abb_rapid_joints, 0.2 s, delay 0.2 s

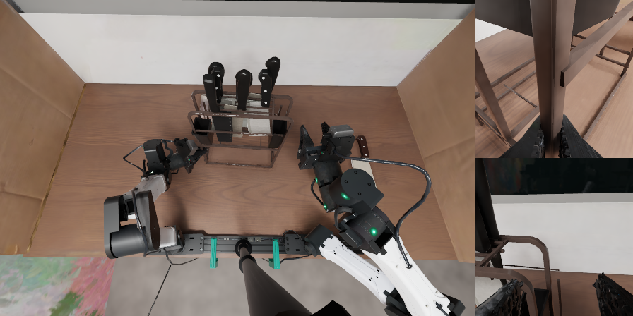R joints 41 42 59 -20 32 2, 258 -154 437, 99 14 -4, 14 -99 0, 46. L joints 9 87 29 23 64 31, 334 157 141, 52 -81 -26, -84 -54 0, 11. Camera -8 39 895, 38 -1 -93, 0 -100 1
T_ROB_R: MoveAbsJ [41.2,42.0,59.1,-19.9,31.8,1.9], vmax, fine, tool0;
T_ROB_R: g_MoveTo 46.5;
T_ROB_L: MoveAbsJ [9.1,87.0,29.2,23.3,63.6,30.8], vmax, fine, tool0;
T_ROB_L: g_MoveTo 10.9;

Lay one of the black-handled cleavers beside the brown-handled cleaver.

T_ROB_R: MoveAbsJ [59.9,51.9,57.0,0.9,58.8,-5.0], vmax, fine, tool0;
T_ROB_R: g_MoveTo 45.7;
T_ROB_L: MoveAbsJ [9.1,87.9,29.0,23.8,64.0,30.6], vmax, fine, tool0;
T_ROB_L: g_MoveTo 0.0;
